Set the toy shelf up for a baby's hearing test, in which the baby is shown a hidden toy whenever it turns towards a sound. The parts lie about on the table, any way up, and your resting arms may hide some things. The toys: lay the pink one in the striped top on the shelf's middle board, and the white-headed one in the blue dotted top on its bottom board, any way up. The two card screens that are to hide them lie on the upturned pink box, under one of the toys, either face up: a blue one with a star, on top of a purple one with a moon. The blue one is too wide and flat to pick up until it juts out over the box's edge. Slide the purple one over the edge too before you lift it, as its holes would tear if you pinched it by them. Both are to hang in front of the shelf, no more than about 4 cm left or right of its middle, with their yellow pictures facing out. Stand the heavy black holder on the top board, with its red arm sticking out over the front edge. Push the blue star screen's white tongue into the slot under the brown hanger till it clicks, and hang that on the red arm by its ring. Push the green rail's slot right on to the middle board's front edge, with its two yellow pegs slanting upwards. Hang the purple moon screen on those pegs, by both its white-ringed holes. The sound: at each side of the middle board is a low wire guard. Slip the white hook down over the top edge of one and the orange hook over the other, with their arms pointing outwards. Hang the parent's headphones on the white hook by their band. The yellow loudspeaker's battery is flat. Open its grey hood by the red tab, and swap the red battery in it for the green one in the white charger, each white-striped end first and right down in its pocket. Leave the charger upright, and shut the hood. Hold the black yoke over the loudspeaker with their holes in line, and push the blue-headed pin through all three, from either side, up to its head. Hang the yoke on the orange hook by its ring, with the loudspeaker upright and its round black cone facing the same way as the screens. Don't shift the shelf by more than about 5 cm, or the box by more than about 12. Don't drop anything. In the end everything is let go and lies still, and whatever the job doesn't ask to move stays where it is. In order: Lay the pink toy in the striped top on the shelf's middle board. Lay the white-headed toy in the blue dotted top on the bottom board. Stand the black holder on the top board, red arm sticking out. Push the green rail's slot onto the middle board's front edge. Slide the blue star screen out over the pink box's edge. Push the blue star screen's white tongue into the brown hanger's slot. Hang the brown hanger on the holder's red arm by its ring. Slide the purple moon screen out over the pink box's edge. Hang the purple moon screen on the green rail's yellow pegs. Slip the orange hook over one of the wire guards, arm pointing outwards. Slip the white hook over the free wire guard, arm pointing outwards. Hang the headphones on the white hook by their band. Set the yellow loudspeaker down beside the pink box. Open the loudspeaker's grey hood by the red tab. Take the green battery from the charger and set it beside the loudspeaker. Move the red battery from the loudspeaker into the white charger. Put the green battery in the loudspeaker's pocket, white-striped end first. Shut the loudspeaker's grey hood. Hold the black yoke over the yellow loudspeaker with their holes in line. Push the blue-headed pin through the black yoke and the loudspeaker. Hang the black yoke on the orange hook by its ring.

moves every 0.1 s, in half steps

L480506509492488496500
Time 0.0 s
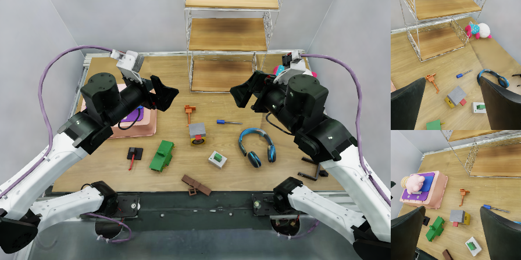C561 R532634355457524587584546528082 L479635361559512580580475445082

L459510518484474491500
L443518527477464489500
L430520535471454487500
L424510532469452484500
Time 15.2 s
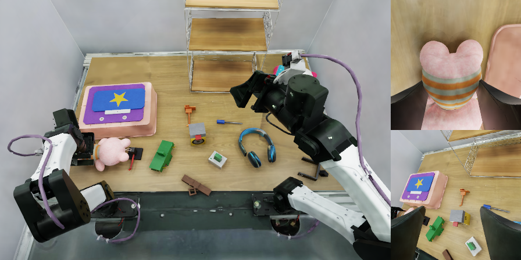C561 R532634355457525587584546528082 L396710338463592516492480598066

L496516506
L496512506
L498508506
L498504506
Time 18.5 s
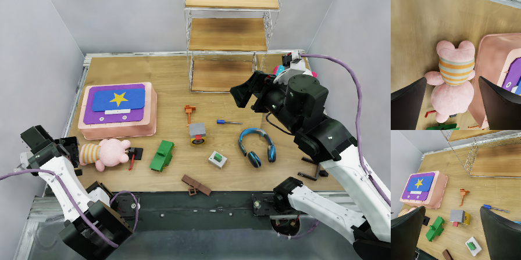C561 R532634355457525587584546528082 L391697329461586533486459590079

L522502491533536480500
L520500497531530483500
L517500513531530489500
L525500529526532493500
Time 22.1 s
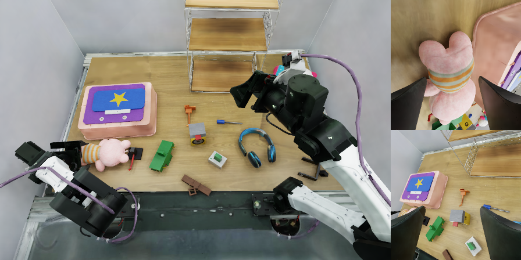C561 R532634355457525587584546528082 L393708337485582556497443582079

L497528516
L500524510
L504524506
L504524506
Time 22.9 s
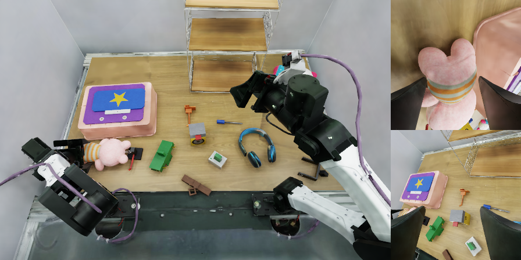C561 R532634355457525587584546528082 L392712340484582555497444583079

L506520504
L504516500
L504512498
L506514496
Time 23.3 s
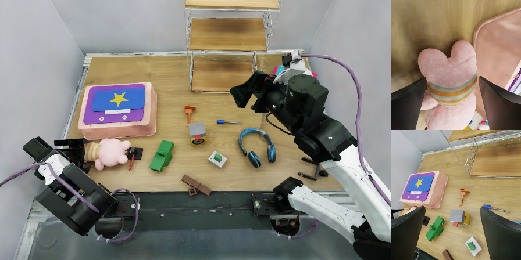C561 R532634355457525587584546528082 L392712341484582555497443582079

L506514496
L506512496
L504506498
L502504498
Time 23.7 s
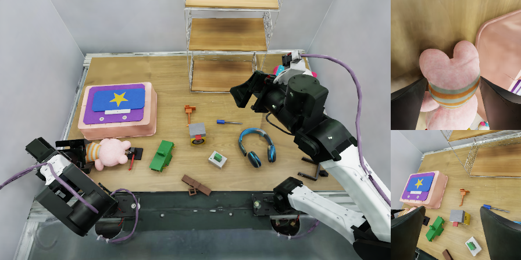C561 R532634355457525587584546528082 L393713341483582555496444583079

L502504498
L502502496
hold
hold
hold
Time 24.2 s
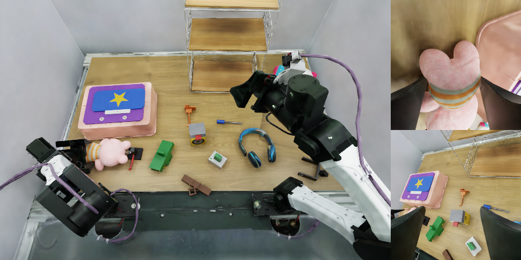C561 R532634355457525587584546528082 L393714341483582555496444583079

hold
hold
L502502498498500500460
L502502498498500500460
L502502498498500500460
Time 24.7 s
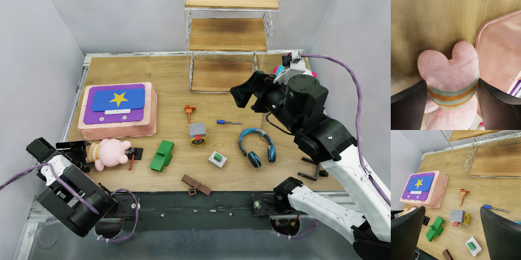C561 R532634355457525587584546528082 L393714341483582555496444583067

L502502498500500498460
L502502498500500498460
L502502498500500500460
hold
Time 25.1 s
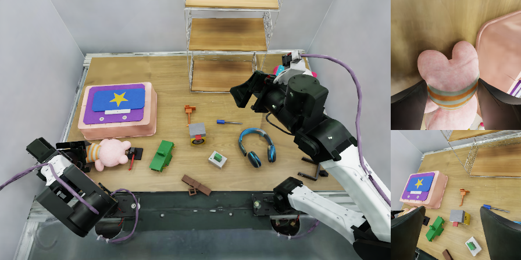C561 R532634355457525587584546528082 L393714341483582555496444583067

hold
hold
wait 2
R524506497 L498470502502500502490
R548512494 L494440504
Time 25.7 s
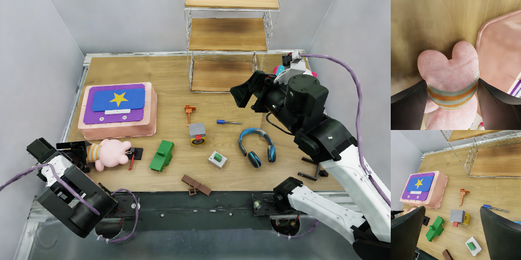C561 R534634355458525587584546527082 L394713340483582554495444583067

R568518493 L496414504
R569524487500496496500 L494392510
R533518482500488496500 L507386516
R503518484498482496500 L525392517
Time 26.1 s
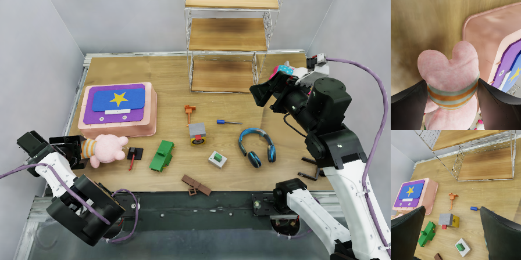C561 R547634356465522591586547522082 L393703340481582554497444583067

R483516485496482496500 L527420515
R484518491496486496500 L533424520504498496490
R490518494496492496500 L537424524506494496490
R494516496496494496500 L535424528508494498490
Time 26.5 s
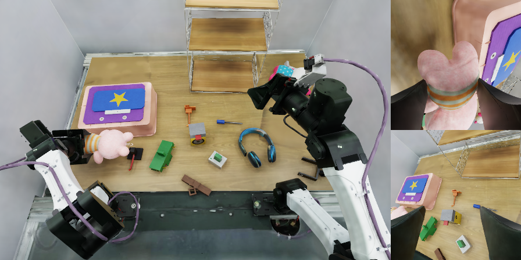C561 R544635354459523588584546527082 L401693342485583554500446584067

R496514498496496498500 L540412538520494503490
R498506498 L540412538528492505490
R498504500 L544410540534492506490
L550404546538492506490
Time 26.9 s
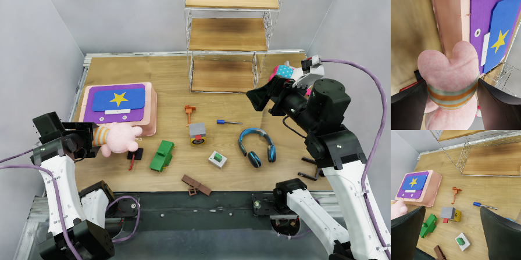C561 R544636354457524587584546528082 L411686345485578561505439579067

L546402552540490506490
L543400556542488506490
L541396562544486508490
L541388568548484508490
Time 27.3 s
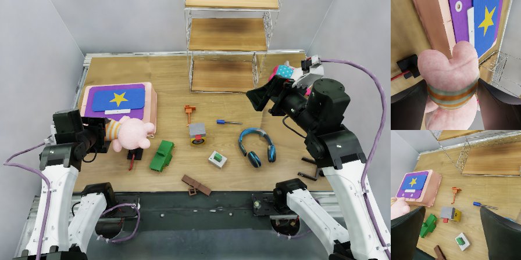C561 R544636354457525587584546528082 L422680349486572568511433573067

L541384572550482506490
L540382574552482505490
L540382574552480503490
L542380574552480501490
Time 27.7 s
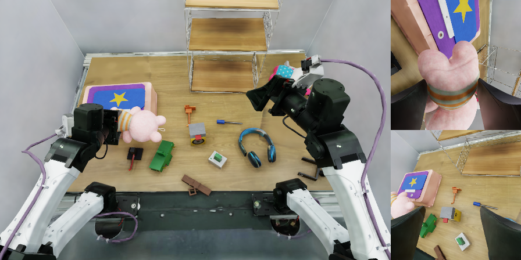C561 R544637354457525587584546528082 L432673355483562577518425564067

L549376572554482499490
L551372573554482497490
L553372571554484495490
L557372569552484493490
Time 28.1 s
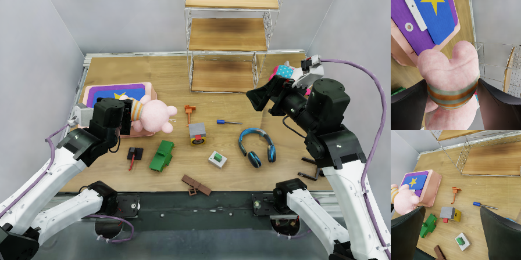C561 R544637354457525587584546528082 L442666362481550584523419553067

L559374567553486491490
L563374565553488491490
L565376563553488489490
L567376561551490488490
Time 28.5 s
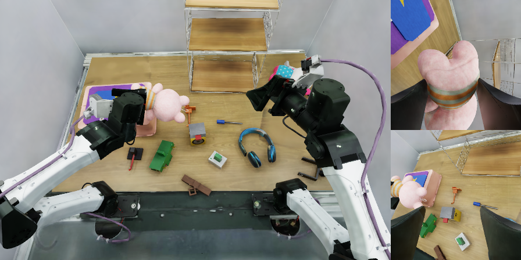C561 R544637354457525587584546528082 L453661369479538590527414542067

L567372559551492488490
L569374557551492490490
L571378558551494490490
L573380554549494490490
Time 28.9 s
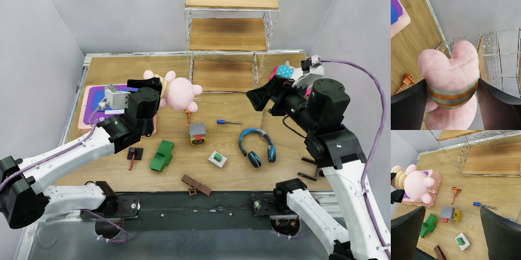C561 R544637354457525587584546528082 L463655376480526594530410531067

L575382554547496490490
L578380552547496488490
L576380550547498488490
L578386548541496486490
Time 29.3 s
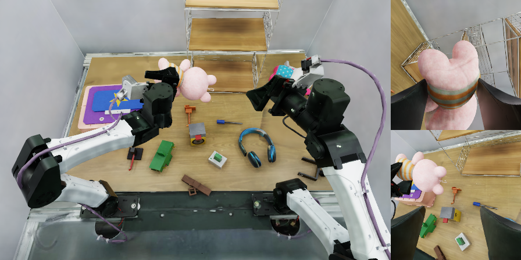C561 R544637354457525587584546528082 L477649384481510598535408517067

L578390546537496486490
L578392544531496483490
L578402544527498483490
L578414542521498483490
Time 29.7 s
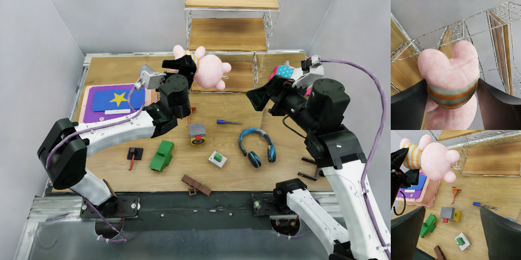C561 R544637354457525587584546528082 L490643391481502598536407509067

L574424540517498483490
L555434527513498485490
L545442522513498487490
L537448518511498487490
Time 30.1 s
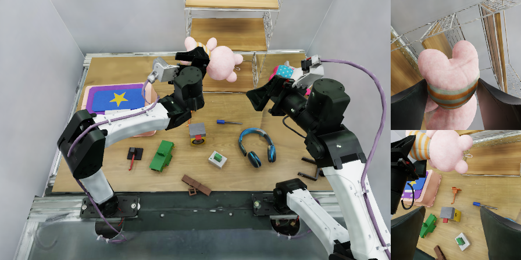C561 R544637354457525587584546528082 L498640396480500598534406506067

L539452520511498489490
L539458518509500488490
L533460514509500488490
L527456511509500488490
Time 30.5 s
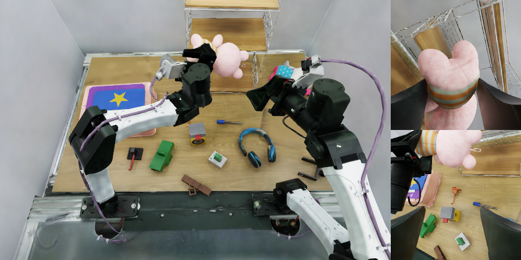C561 R544637354457525587584546528082 L503639399480499598533406506067

L524458509509500488490
L524460509508502490490
L524462509506502490490
L524462509506502490490
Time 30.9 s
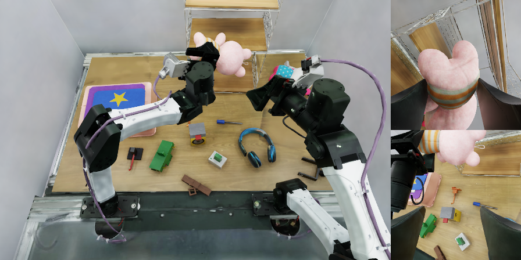C561 R544637354457525587584546528082 L506639400479499598533406506067

L520460507506502490490
L514462503506502490490
L510464500506502490490
L510462500506500490490
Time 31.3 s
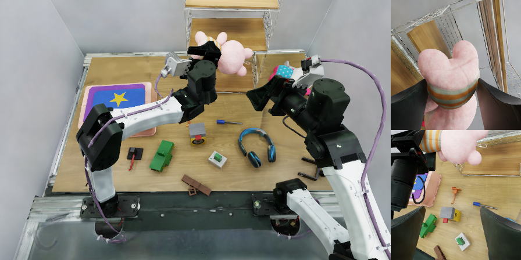C561 R544637354457525587584546528082 L507639400480499598533406506067

L510462500508502490490
L510462500508502490490
L508466500506502490490
L504474500506500492490
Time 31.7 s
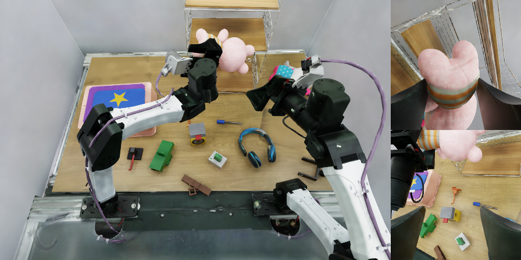C561 R544637354457525587584546528082 L507636401480498598531405504067

L502482500504500494490
L502494500
hold
hold
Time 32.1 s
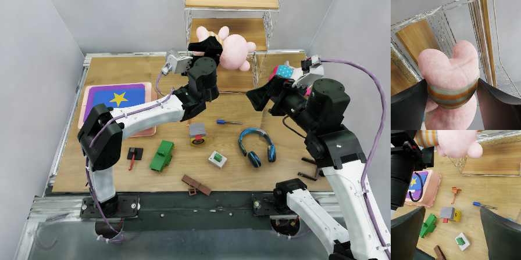C561 R544637354457525587584546528082 L508634401480497598529404503067

hold
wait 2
L501498530500502498490
L503498560498502496490
L505500556
